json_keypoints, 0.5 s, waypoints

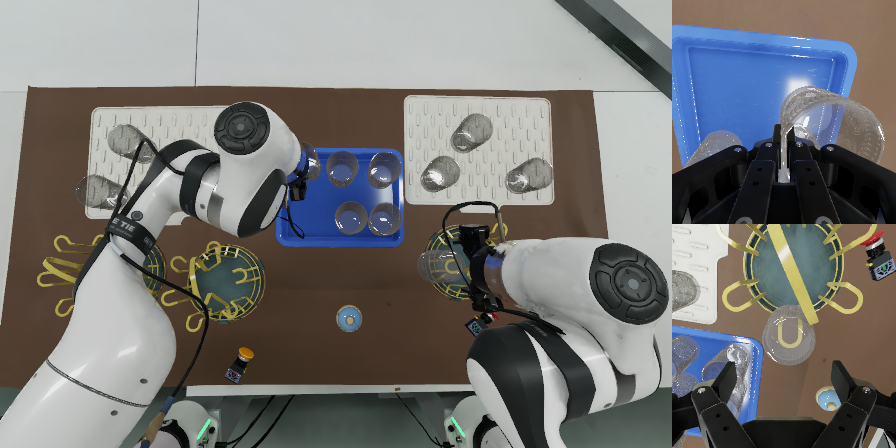R 439 -255 230, 4 2 -100, -99 -13 -5, 87. L 642 60 144, 9 -13 -99, 99 8 8, 7. Camera 449 -1 856, 12 -2 -99, -1 -100 2
{"right": {"points": [433.5, -257.0, 349.5, 492.1, -247.5, 232.1, 385.8, -261.8, 227.1]}, "left": {"points": [631.0, 75.3, 262.6, 655.0, 61.2, 145.1, 628.1, 59.1, 143.0]}}

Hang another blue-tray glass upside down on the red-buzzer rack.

{"right": {"points": [464.0, -187.9, 403.9, 534.4, -106.1, 328.8, 442.5, -139.1, 283.7]}, "left": {"points": [558.6, 120.2, 360.7, 578.2, 37.0, 275.9, 558.1, 35.1, 275.6]}}
